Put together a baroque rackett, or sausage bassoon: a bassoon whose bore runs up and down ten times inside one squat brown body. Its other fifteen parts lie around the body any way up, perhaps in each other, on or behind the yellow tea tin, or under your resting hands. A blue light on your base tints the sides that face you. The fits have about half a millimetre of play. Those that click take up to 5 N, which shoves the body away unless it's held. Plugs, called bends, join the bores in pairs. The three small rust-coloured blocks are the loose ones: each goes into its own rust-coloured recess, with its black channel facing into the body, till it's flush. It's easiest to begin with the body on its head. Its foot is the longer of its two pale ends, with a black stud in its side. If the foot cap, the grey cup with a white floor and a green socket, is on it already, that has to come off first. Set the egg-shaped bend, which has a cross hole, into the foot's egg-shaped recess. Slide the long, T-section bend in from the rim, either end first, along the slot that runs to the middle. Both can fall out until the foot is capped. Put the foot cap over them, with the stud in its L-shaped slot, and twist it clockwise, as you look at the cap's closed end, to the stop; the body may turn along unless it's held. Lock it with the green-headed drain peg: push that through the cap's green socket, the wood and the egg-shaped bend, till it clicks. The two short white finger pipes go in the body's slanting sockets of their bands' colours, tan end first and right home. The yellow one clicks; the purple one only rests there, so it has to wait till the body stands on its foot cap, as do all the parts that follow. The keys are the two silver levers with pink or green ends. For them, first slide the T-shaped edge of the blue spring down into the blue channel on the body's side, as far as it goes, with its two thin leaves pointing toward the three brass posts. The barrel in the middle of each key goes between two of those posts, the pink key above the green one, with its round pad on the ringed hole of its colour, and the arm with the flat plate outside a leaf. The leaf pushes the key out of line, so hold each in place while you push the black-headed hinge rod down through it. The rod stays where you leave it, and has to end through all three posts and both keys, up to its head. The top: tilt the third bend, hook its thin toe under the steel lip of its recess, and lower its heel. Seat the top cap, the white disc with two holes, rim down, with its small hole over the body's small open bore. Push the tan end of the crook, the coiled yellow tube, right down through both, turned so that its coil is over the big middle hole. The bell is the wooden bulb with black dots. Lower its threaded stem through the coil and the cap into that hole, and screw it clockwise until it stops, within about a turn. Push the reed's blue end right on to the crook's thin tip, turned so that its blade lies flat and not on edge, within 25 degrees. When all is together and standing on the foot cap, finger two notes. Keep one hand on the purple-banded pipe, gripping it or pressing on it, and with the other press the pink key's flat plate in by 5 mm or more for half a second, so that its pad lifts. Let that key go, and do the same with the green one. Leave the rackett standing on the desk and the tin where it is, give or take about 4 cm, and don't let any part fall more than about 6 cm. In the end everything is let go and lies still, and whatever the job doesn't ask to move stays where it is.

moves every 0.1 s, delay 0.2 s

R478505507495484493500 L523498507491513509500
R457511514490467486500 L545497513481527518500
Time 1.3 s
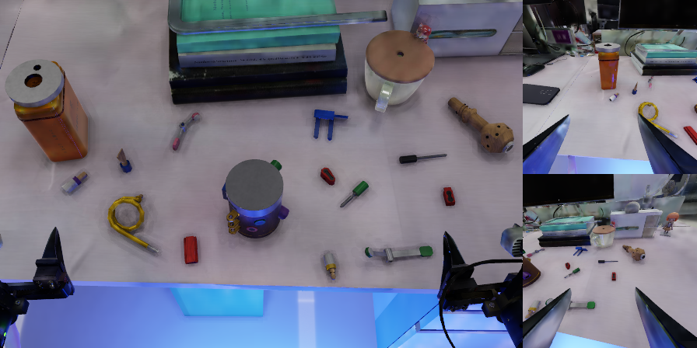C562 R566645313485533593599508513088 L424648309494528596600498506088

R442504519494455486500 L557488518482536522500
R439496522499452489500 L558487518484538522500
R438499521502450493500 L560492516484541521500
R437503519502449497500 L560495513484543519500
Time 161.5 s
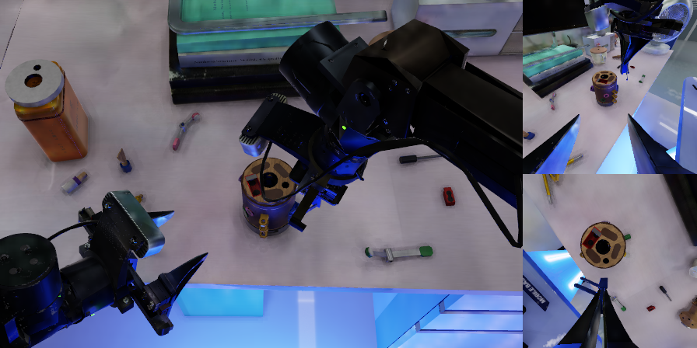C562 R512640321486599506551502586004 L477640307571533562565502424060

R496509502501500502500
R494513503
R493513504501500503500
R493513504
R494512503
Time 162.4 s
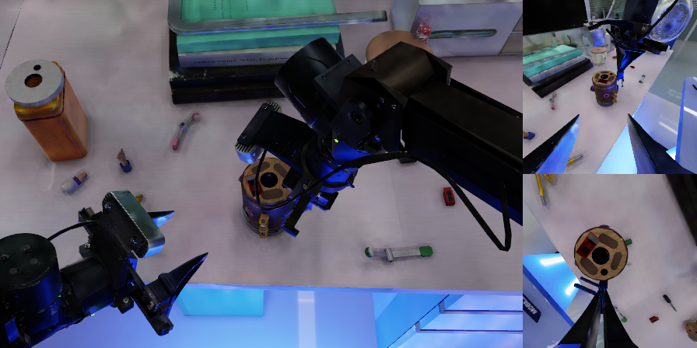C562 R510646322483598509550501586004 L477640307571533562565502424060

R498503500
R498503500
R498503500
R498503500
R499502500
hold
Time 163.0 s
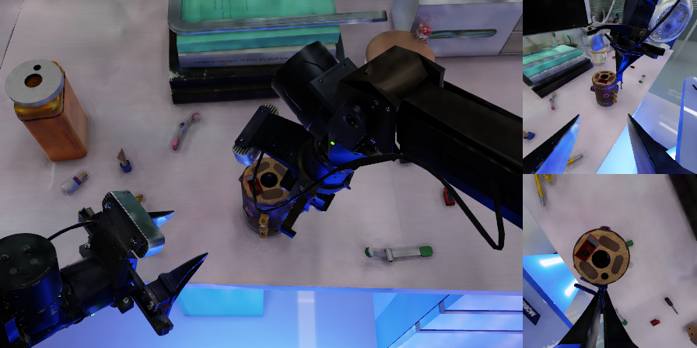C562 R509647322483598508550501587004 L477640307571533562565502424060

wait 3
R500501500
R500502500
R500503500500501500500
R500503500
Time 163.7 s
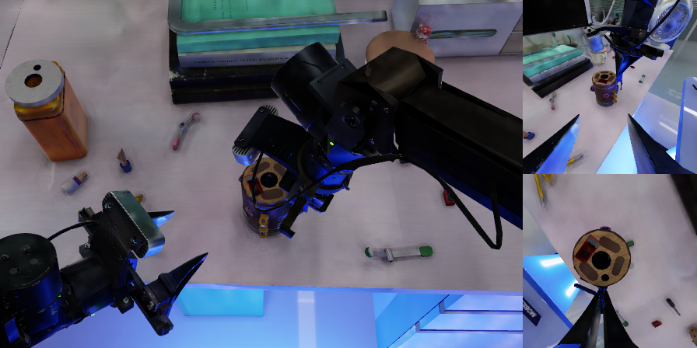C562 R509648322483598508551502586004 L477640307571533562565502424060

R500502500
hold
hold
hold
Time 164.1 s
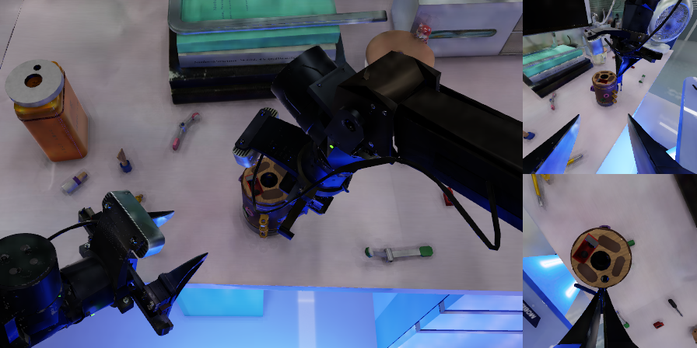C562 R509649322483598508551502586004 L477640307571533562565502424060

hold
hold
R500500501
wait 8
R500499501
hold
hold
hold
hold
hold
hold
R500501500
R500502499
R500502499
R500503499
R500503499
R500503500
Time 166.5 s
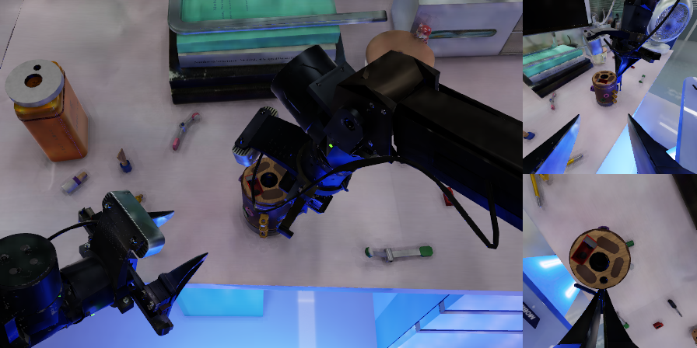C562 R509649323483598508551502586004 L477640307571533562565502424060

R499502500
R500503500
R500503499
hold
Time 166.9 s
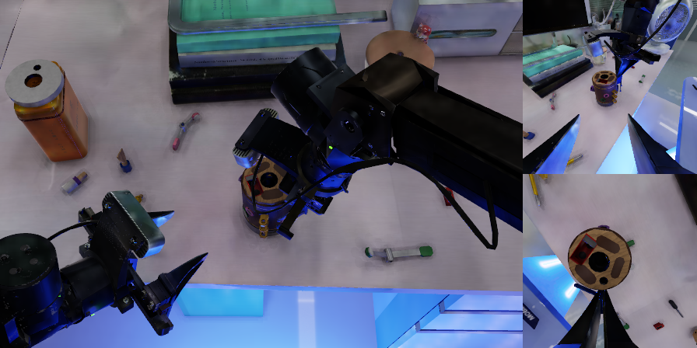C562 R509650323483598508551502586004 L477640307571533562565502424060

hold
hold
R499502500
R499504500
R499506500
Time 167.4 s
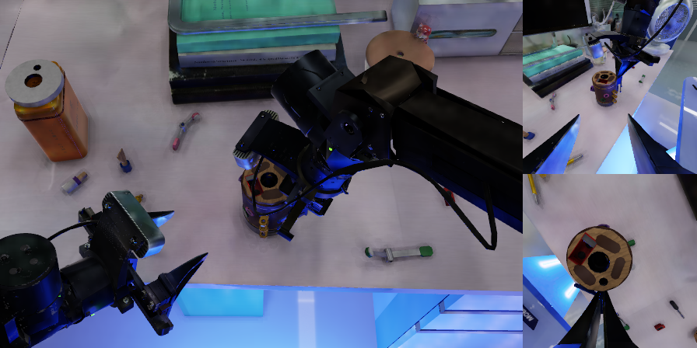C562 R509651322483598508551502586004 L477640307571533562565502424060

R499506500
R499506500
R499507500
R499507500
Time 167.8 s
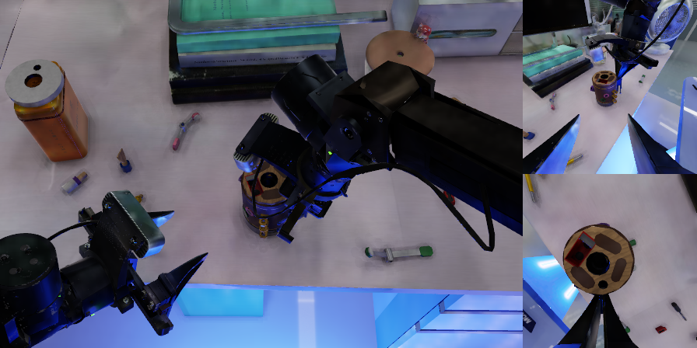C562 R509652322483598508551502586004 L477640307571533562565502424060

R499507500
R499506500
R499507500
R499505500
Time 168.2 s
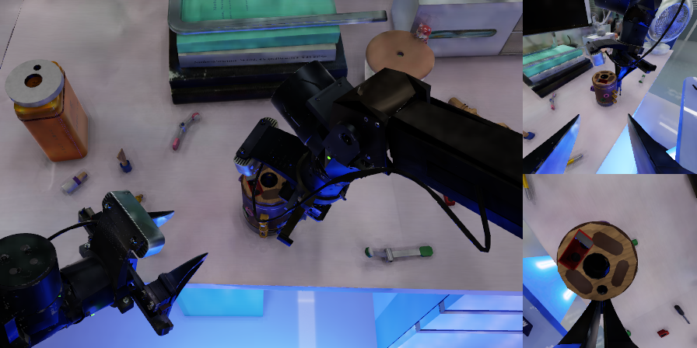C562 R509655322483598508551502586004 L477640307571533562565502424060

R499502500
hold
hold
hold
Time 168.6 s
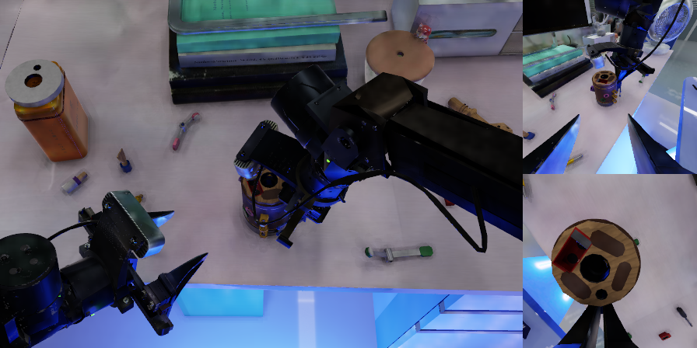C562 R509656322483598508551502586004 L477640307571533562565502424060

hold
R500501500500500499514
R500501500500500500506
hold
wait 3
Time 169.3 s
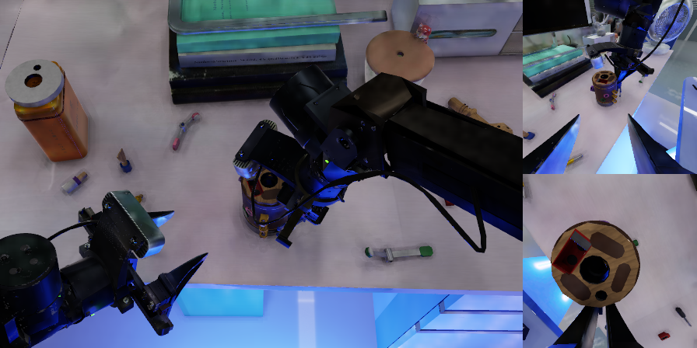C562 R509656323483598509551501586009 L477640307571533562565502424060

hold
R501495498
R502490498
R503485497
R504482498
R502486499
R501492500
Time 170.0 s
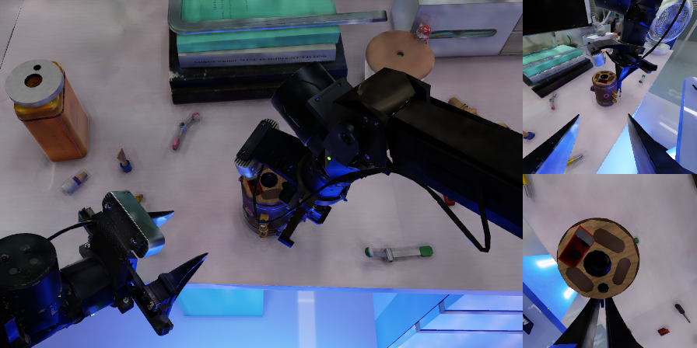C562 R509654322484598507551502586009 L477640307571533562565502424060

R500496500
R500496501
R499495501
R500496501
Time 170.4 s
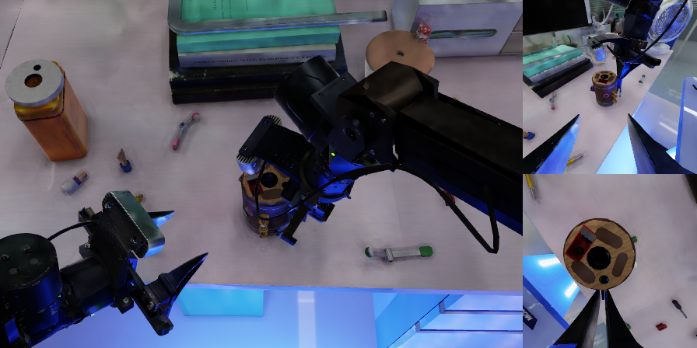C562 R510652322484598507552502586009 L477640307571533562565502424060

R500496501
R500497501
hold
hold
hold
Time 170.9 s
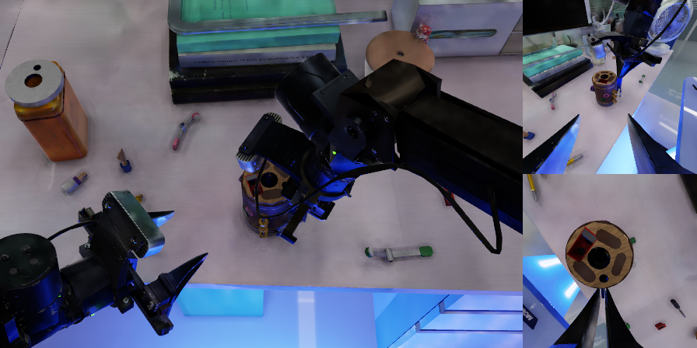C562 R510651322483598508552502586009 L477640307571533562565502424060

hold
R511495506
R523489511
R540498522501494498500
R552511531502488495500
R556520532501478492507
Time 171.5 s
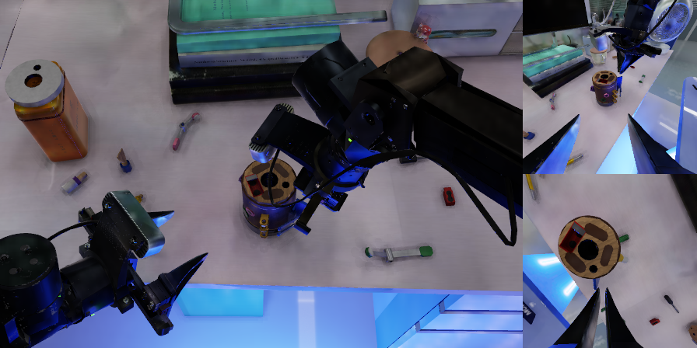C562 R515649325483598508551502586009 L477640307571533562565502424060

R557522530500472489507
R555521529499468490508
R558519530498467491500
R559520530497467492506
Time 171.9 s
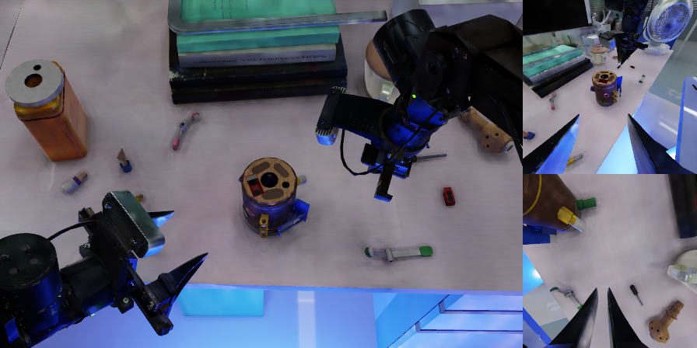C562 R537654337489599506529497596016 L477640307571533562565502424060

R559520528496466493500
R536514515496477496500
R514508502497489497500
R498502496498495499500
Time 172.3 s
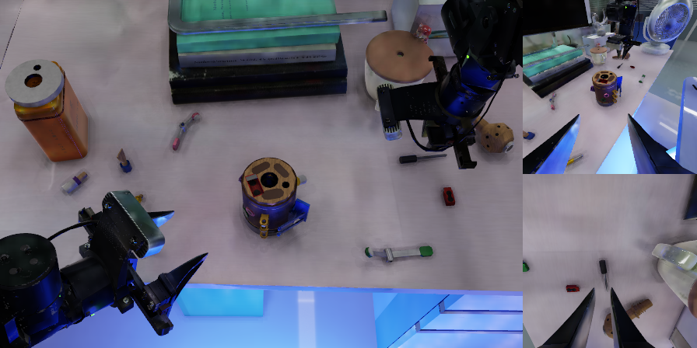C562 R559661348495600501493498600022 L477640307571533562565502424060

R498502498
R501503498
R501503498
R501503498
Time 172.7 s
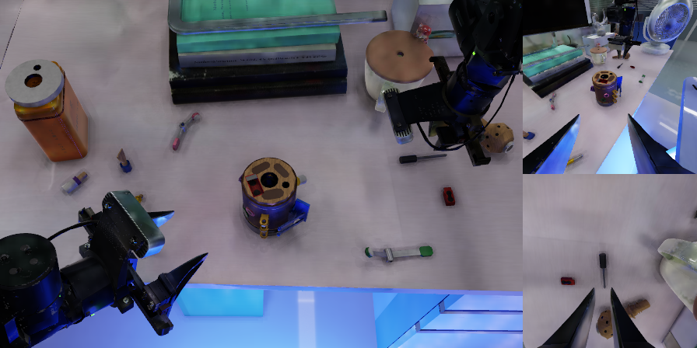C562 R560661348496600500486499599022 L477640307571533562565502424060

R500502498
hold
hold
hold
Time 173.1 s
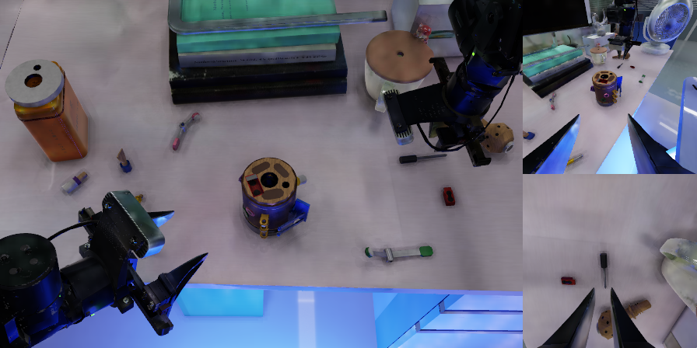C562 R560662348497600499486500599022 L477640307571533562565502424060

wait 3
R499510500
R499520500500499500500
R498522502
R498518504
R498512505
R499509504
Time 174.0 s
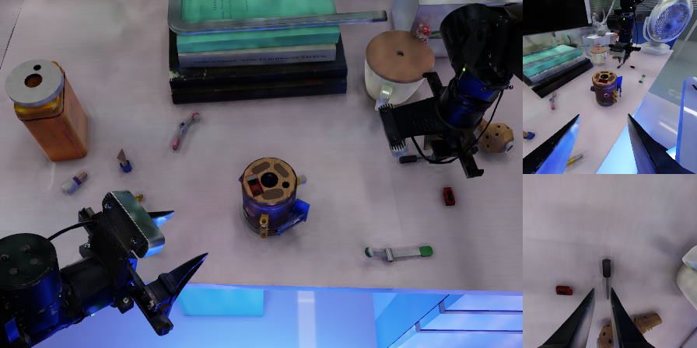C562 R560668346497600497485502599022 L477640307571533562565502424060

R499506503
R500504503
R500502503
R500501503
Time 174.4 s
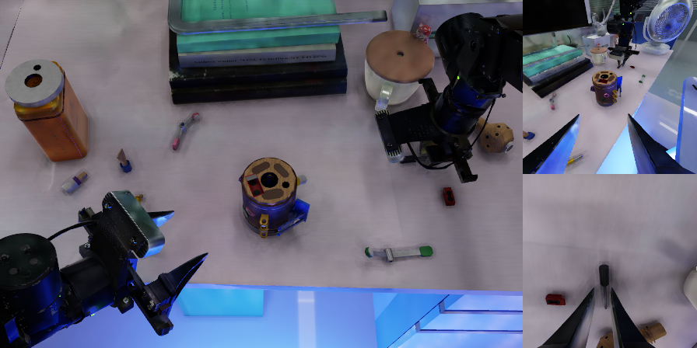C562 R560672347497600498485502599022 L477640307571533562565502424060

R500501502501500500494
R500501502501500500494
R500501502500500500489
R500501501500500500490
R500501500500500500492
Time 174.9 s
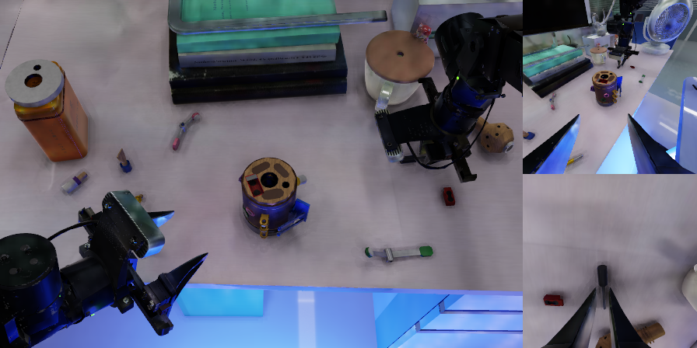C562 R559672347497600499484501599015 L477640307571533562565502424060

R500501500500500500495
hold
hold
hold
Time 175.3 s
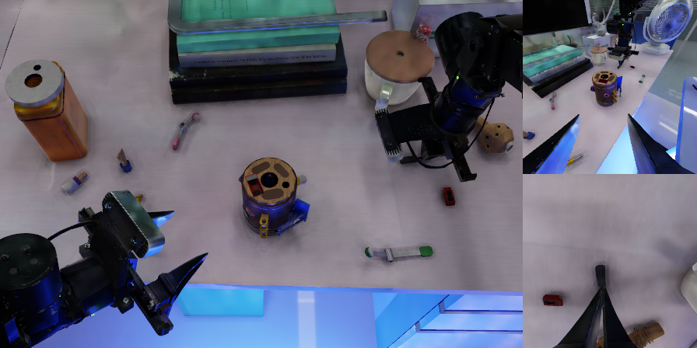C562 R559672348497600499484501599003 L477640307571533562565502424060

hold
R500501500500500500504
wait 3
R500489499 L517483501500502492494
R499478499 L534466502500504484494
R492463489503506505500 L542452504500506478488
R484452481508512511500 L542449505500506477491
R474444473511518518500 L543450503499508477487
R469442470512521522500 L543450502498509477491
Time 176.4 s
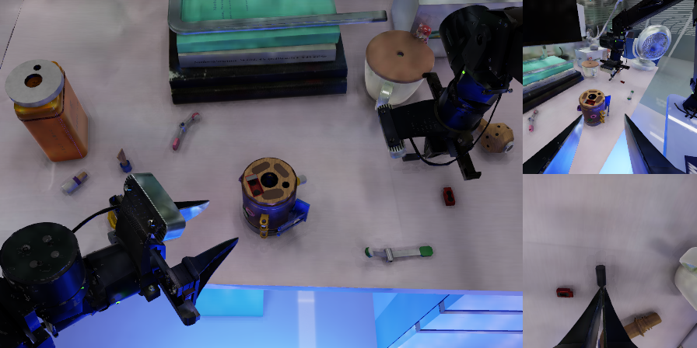C562 R558665345494600501488499599003 L489630307580521557560490420049

R467441468511521526500 L543449502497510477488
R467440468509520528500 L542450501497511478492
R467440467507518529500 L542450501496513478488
R467440466505515529500 L541451500496514479492
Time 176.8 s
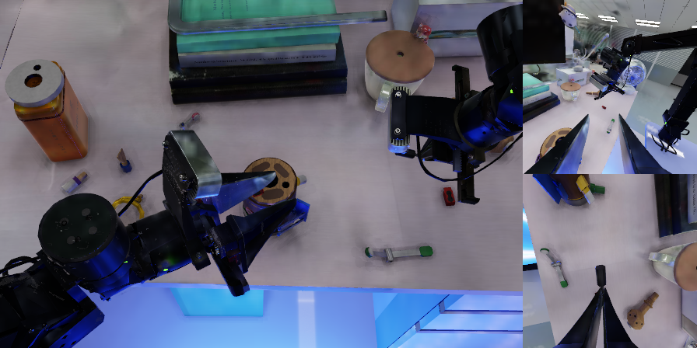C562 R548644333472594518515485598003 L507614309588500547545473415033

R467440465502512530500 L525468499497509486500
R467440464500510531500 L508485498499504494500
R467440464498507531500 L500495499
R468439463497505531500 L500496499
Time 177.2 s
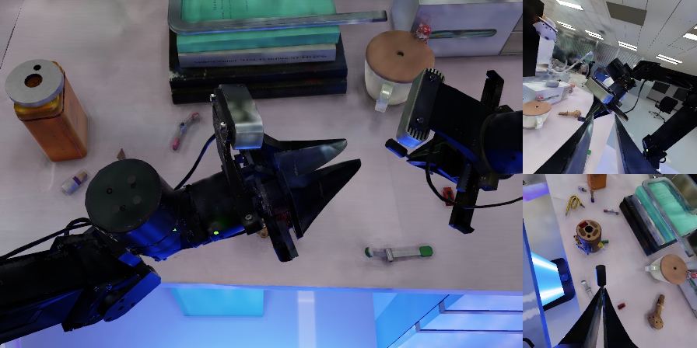C562 R537622321446578531537489592004 L520601310592483536527461412024

R479460477497502520500 L500497499
R491481491498501510500 L500497500
R497493500499501503500 L500497499
R498493500 L500498500
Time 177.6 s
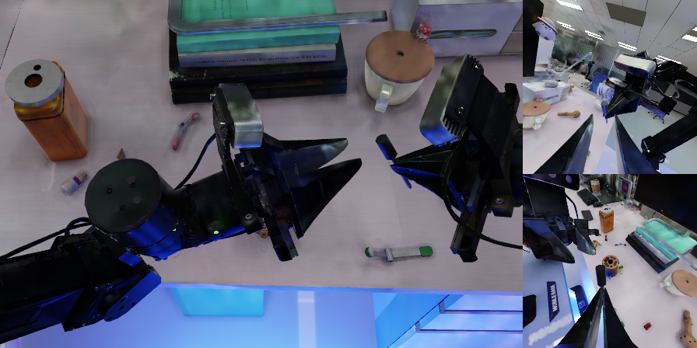C562 R528605311428561533544503590004 L520600310592483536527461412024

R498492500
R498492500502499502500
R499493499
R499496499
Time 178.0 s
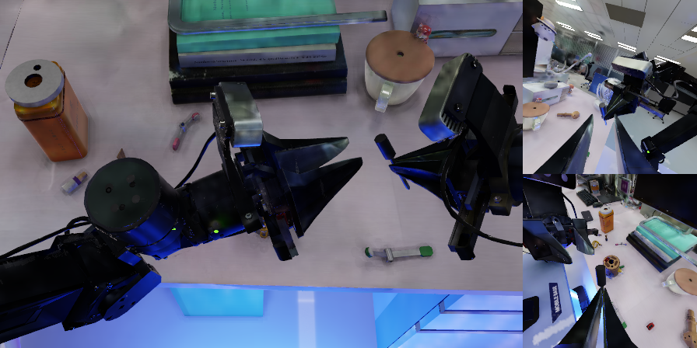C562 R528604311428561533545505589003 L520600310592482535526461412024

R500497499
R500498500
hold
hold
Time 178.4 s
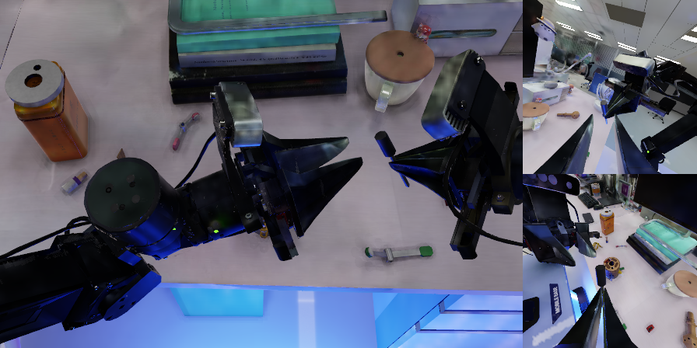C562 R527603310427560533544505590003 L520600310592482535526461412024

hold
L508499502497498501500
L516498504494496502500
L517500506495497502500
L512504507497498502500
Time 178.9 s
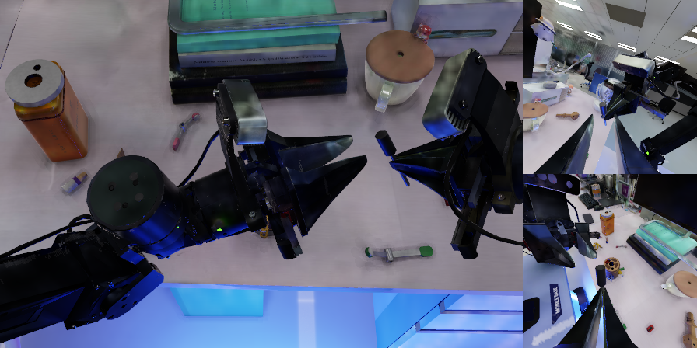C562 R527603310426559533544505590003 L522598310592483536527460412024

L508503505
L507501503
L505501503
L504503503
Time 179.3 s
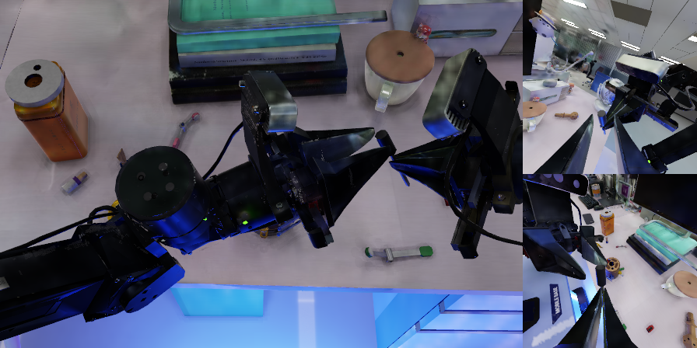C562 R527603310426559533544505590003 L526598311591485538529458414024

L503503502499499501494
L502503501499499501494
L501502501500499500488
L500502501500499500489
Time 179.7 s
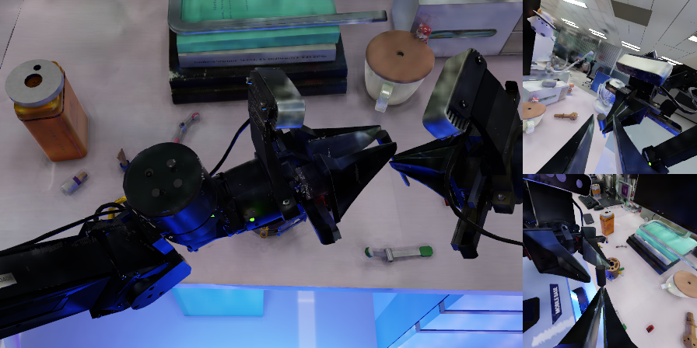C562 R527603310426559533544505590003 L527598312591485538529458414020

L501502501500499500492
L501501500500500500493
L501501500500500500495
L501501499500500500495
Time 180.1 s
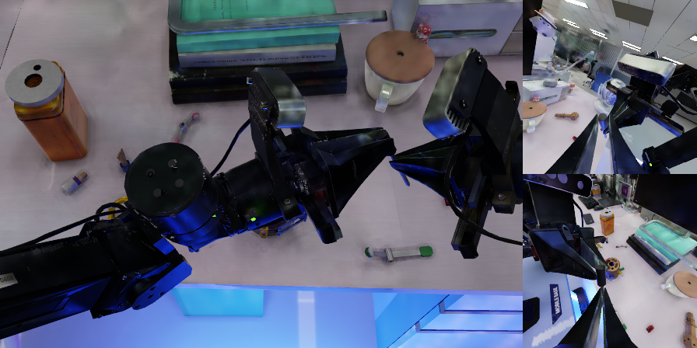C562 R527603310426559533544505590003 L527598312591485539530457415011

L500501499500500500504
hold
hold
hold
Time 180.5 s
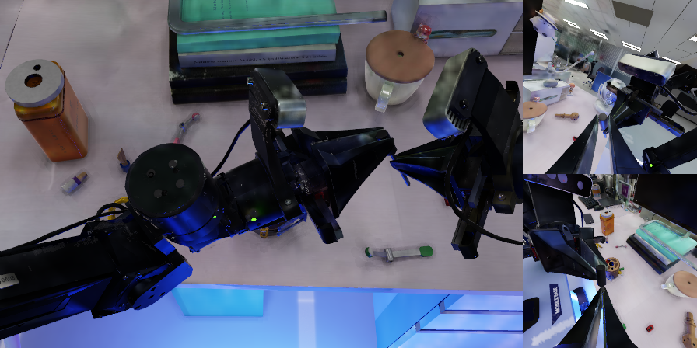C562 R528603311427559533544505590003 L527598312591485539530457415011

R500500500500500500514
R500500500500500500512
R501499499500500500507
R502498499
R508494496
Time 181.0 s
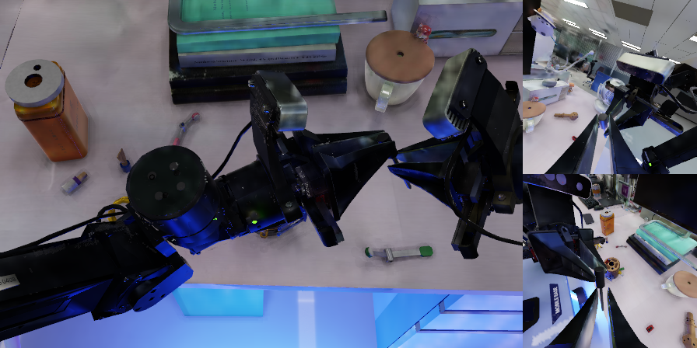C562 R527603310427559533544505590014 L528598312591485539530457415011

R514491493
R521486488
R525483485
R516490488
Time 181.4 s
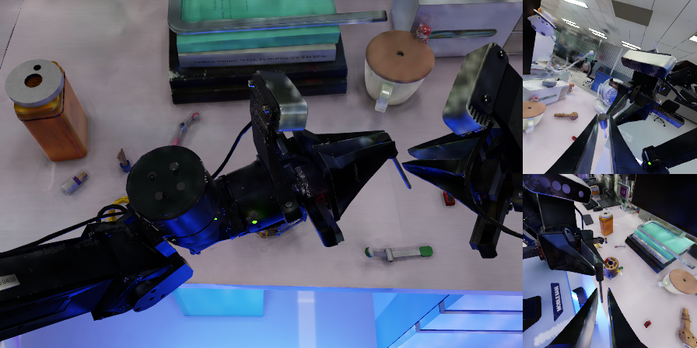C562 R531600310427559534545505589014 L528598312591485539530457415011

R505498492
R510494491498499499500 L484494493496490507500
R519485488497500499500 L469489486493480513500
R498498494486503494500 L453487481494469522500
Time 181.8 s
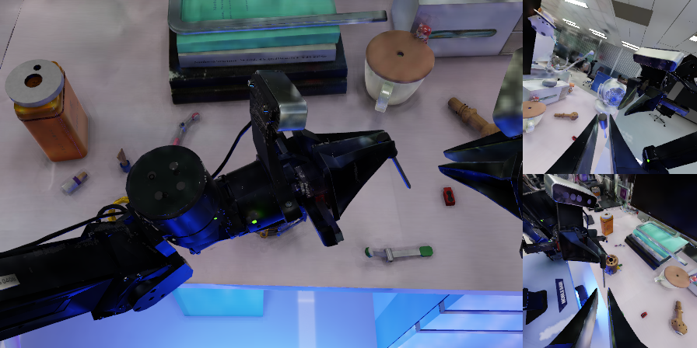C562 R537595306427559534544504590014 L527598311591487540532457415011

R472515502475506489500 L446497482495463531500
R457528515473514485500 L443515482498472530500
R452531522476519483500 L442531483500483525500
R450531525482522483500 L445544482501492520500
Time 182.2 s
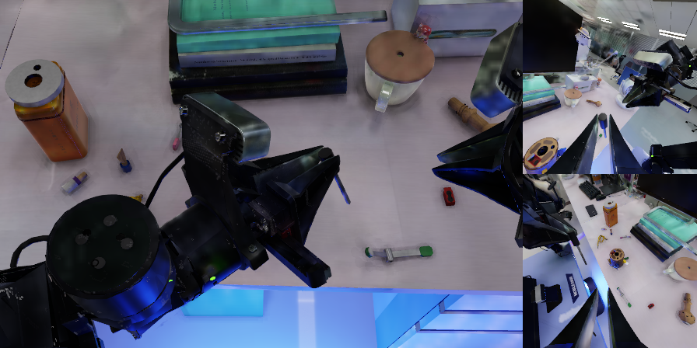C562 R532596305433571522547516587014 L510591302572509569567465434011

R449531525486524483500 L447547480501496517500
R449530524492525484500 L448548479501497516500
R450529525496526484500 L448547479501497516500
R450528525500527486505 L447547480502496516500
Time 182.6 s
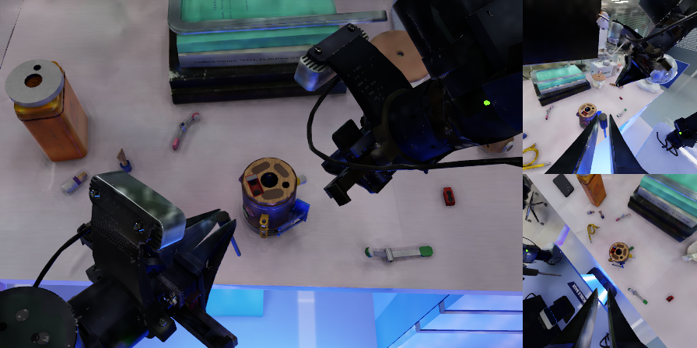C562 R511609314456588516568522570014 L489605293561524575579483441011

R452528525504527488505 L446548480502496516500
R452528524508527491500 L465532489501496511500
R452527525511527494500 L483514499500496506500
R451526525515527498500 L495502503500497502500
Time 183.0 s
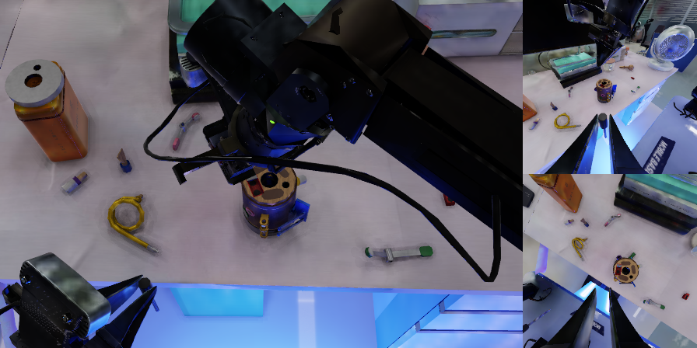C562 R489621323477594526588509547018 L470620285556532577581498442011

R452525526517526501500 L497500502
R461528528520523504500 L498500502
R472532530520520505500 L498500502
R489539536520517503505 L498499501
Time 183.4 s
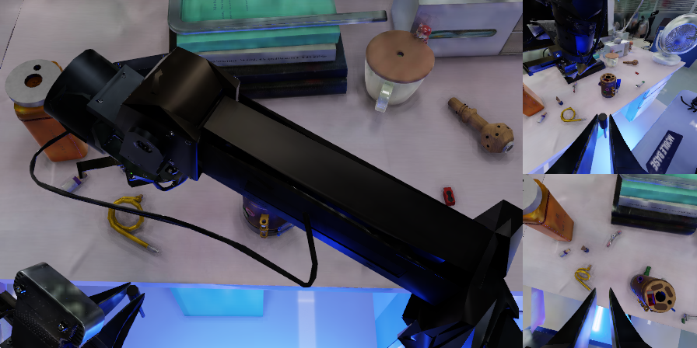C562 R469633332489588546598502521018 L468623284554533577582500443011

R501546540520514501505
R506546547514509500500
R503542553509505501500
R503522536505502500500
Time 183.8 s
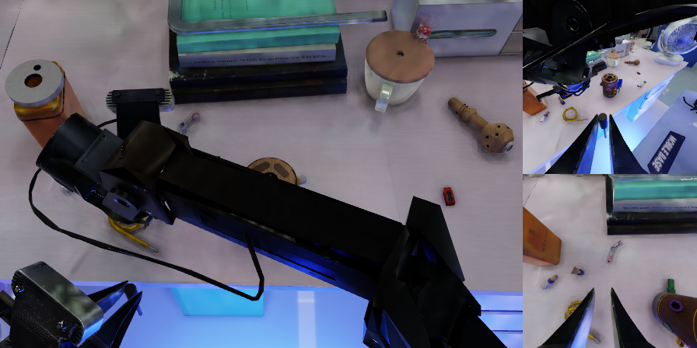C562 R464651343496577564600501505022 L467623285552533578583501444011

R503505516503501499500
R500492503
R498493500
R502495502
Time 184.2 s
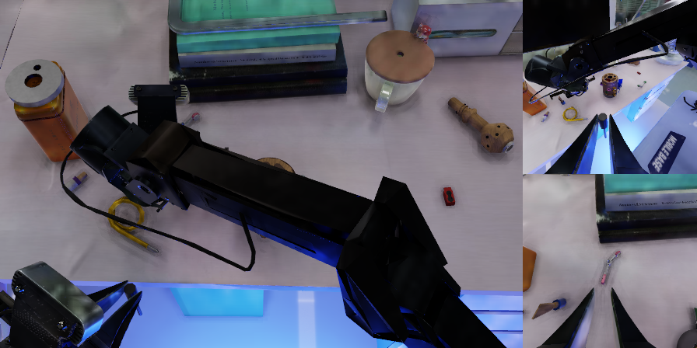C562 R466661354498575567600502501023 L467623285552533578583501444011

R503495503
R503496503
R503496502
R502497502
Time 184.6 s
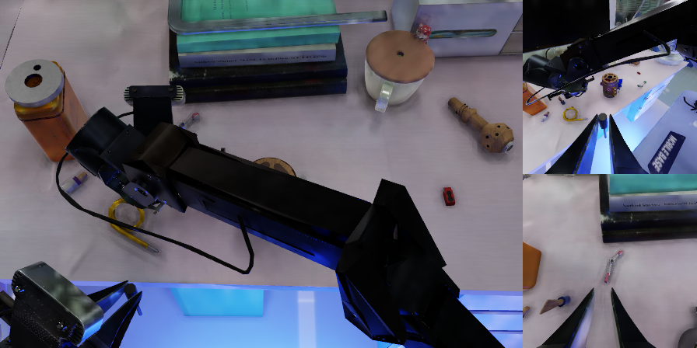C562 R465660354497574567600502502023 L467623285552533578583501444011

R501498501
R501498501
hold
hold
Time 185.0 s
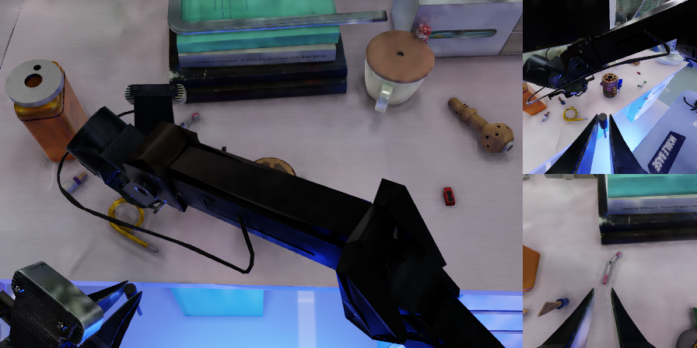C562 R466660354498574568600501501023 L467622285552533578583501444011

R500507504501500502500
R500516507501500503500
R500520510
R498519510500500502500
R497519507
R497519505
